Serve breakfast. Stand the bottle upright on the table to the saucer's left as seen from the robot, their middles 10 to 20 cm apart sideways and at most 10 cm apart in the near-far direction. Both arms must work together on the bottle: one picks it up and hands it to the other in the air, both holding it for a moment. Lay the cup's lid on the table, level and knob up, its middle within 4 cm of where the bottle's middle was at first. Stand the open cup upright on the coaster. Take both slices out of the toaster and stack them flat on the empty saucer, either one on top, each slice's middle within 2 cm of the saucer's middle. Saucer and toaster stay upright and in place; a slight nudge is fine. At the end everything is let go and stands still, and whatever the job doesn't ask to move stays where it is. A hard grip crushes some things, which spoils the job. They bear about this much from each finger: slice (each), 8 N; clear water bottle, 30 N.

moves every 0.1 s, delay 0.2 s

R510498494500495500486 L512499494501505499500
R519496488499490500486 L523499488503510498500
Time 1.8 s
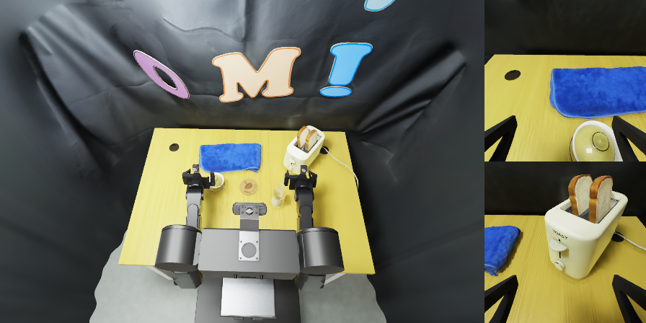C558 R562773406502539592600500498099e573781287 L446773409500537593600501499099e433783291

R534494474499485496492 L539499476504516497500
R533494464499481497500 L548499469505521498500
R510496452498478496500 L553496466507524498500
R488494447498477497500 L555496465507525497500
R471495450499475498500 L557496464507525497500
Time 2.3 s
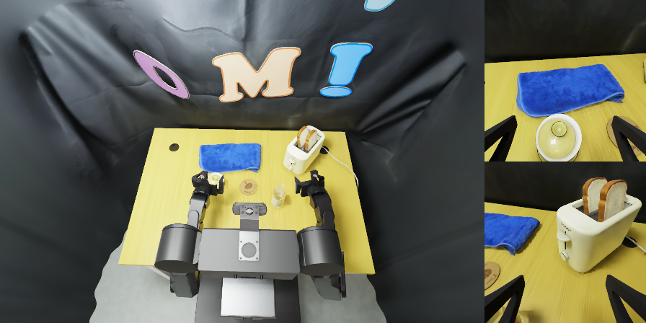C558 R568770393472540587595500530084e592773279 L466772398531528591595496469099e430781285

R467497457499474498500 L558496464507525497500
R470504475498477498500 L558497464506526497500
R470509488498479498500 L557498465506526497500
R477510497498484500500 L551500469506523497500
R487506505499490500500 L546502474505520497500
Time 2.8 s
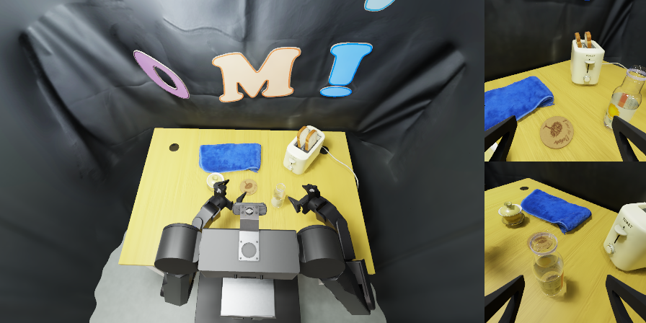C558 R551770374438542566573500568084e606763271 L496768380571511570570497429099e424779282

R496504505499496499500 L533503484503514499500
R498503502 L523505490502510501500
L511503496501505501500
L503504501
L500504502
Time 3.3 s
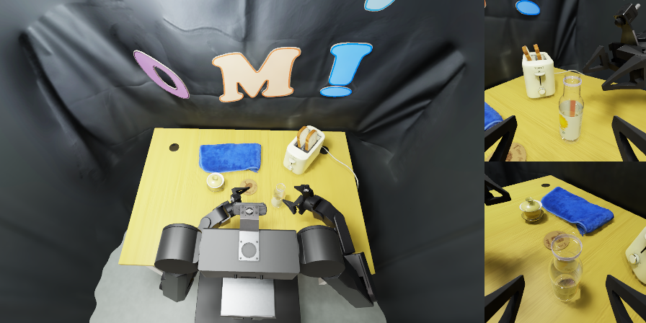C558 R548771375433542561567500574084e609762276 L512767370586504551551499414099e423780286

L500504502
L500503502
L500503502
L500503501
L500502501
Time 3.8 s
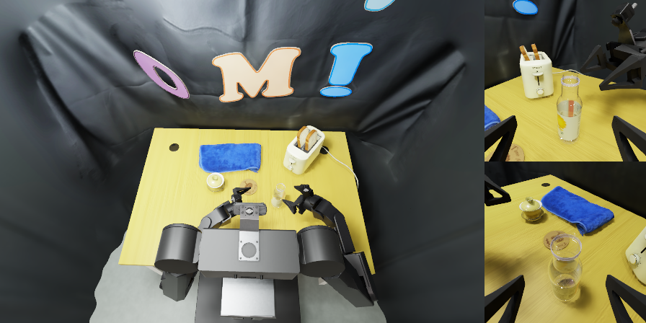C558 R547771375433542561567500574084e609762277 L512767370586504551551499414099e423780287

hold
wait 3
R494506506
R487512512
R480515518500500501495
R474516519500500503495
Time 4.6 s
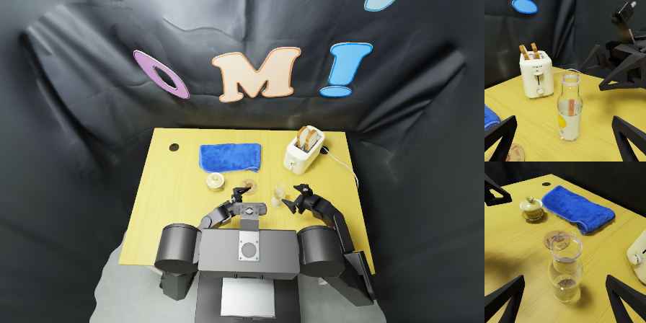C558 R546773378433544560566498575084e608764279 L512768370586505551551499414099e423780287

R477513516500500502492
R482510513499500501492
R490505506500500501492
R495502503500500501492
R498502500500501500492
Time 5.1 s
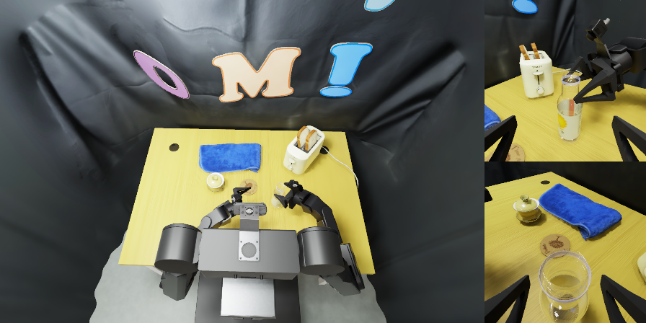C558 R538779385432542560566499575071e602769286 L512768370586505551551499414099e423780287

R498501500500501501492
R497500499500500501492
R497500499500500501492
R498500499500500501492
R499500499500500501492
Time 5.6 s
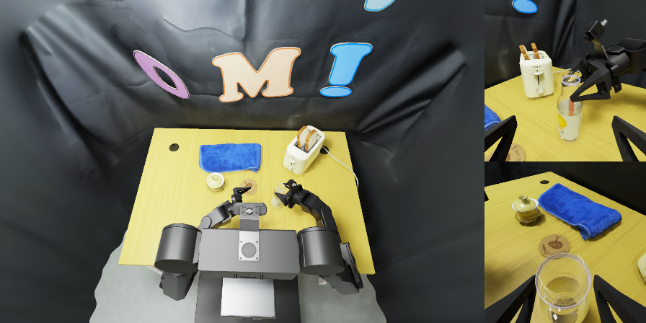C558 R538779385432543560566499575055e601770287 L512768370586505551551499414099e423780287

R500501499500500500492
R500501499500500500492
R500500500500500500493
R500500500500500500495
hold
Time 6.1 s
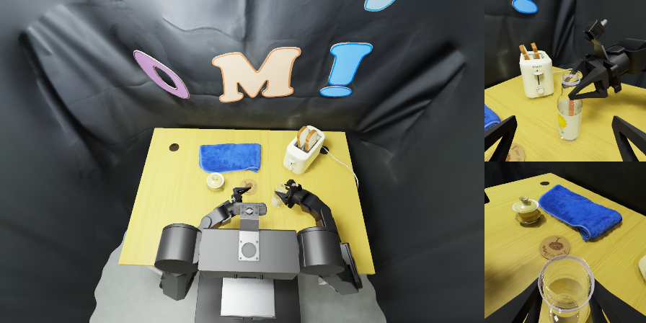C558 R538779385432542560566500575044e601770287 L512768370586505551551499414099e423780287

hold
R500500500500500500506
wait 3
R499488500 L505501503
R499476499 L510501507
R491457497 L519502512
R484440496504499500500 L524501515
R476435494506498500500 L531499516500500497500
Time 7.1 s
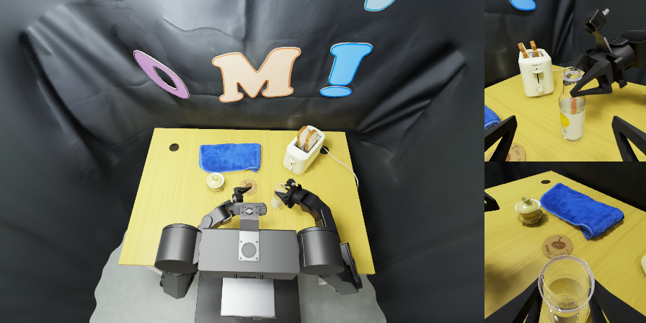C558 R537775384433546558567503574044e600770289 L513770373586507551551501414099e425781290

R471440491506498501500 L532499517
R473455490504497502500 L529500515
R479465491504497502500 L526498513
R491481496503499500500 L519498509
R494490497503499500500 L515497507
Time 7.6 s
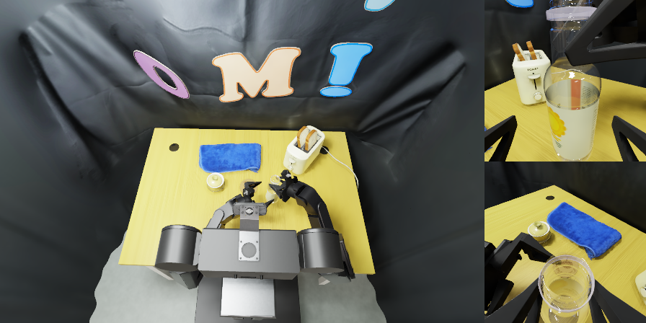C558 R528752382433544560567501574044e597772296 L526771380586507551551501414099e434783298

R497495499 L510497504500500498495
R498495499 L507496501500500498495
R498495499 L505496500500500499492
R498495499 L505496500500500499492
R498496499 L505495500500500498492
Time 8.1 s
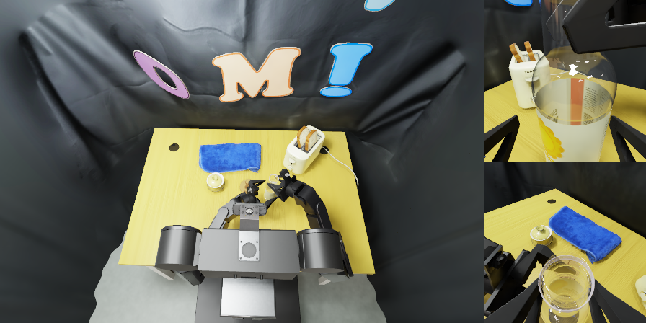C558 R527751381433543560567500574044e596773298 L529772382586507551551501414092e438783301

R499498500 L505495500500500498492
L503496500500500499492
L501498500500500499492
L501499500500500499492
L501499500500500500492
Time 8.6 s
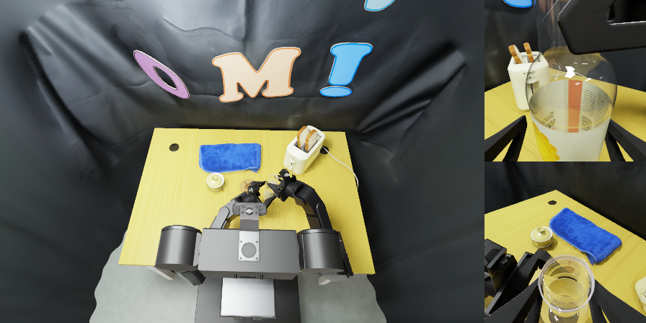C558 R526750381432542560567500575044e596773298 L530771382586506550551500414075e439784301

L500500500500500500492
L500499500500500500492
L499500501500499500492
L499499501500499500493
L499500500500500500494
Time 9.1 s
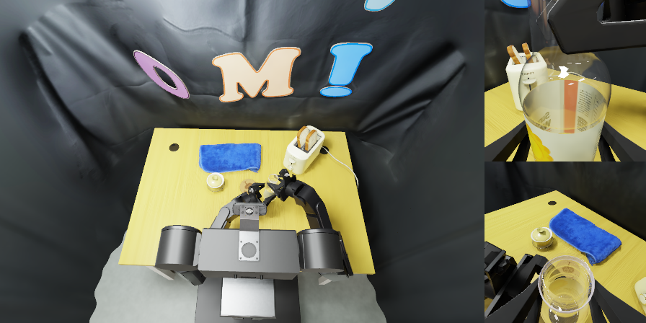C558 R526749381432542561567500575044e596773298 L530771381586506550550500413062e439784301

L499499500500500500495
L499500500500500500495
L499500500500500500506
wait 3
R500501499500500500534
R500500500500500500534
R501500500500500500523
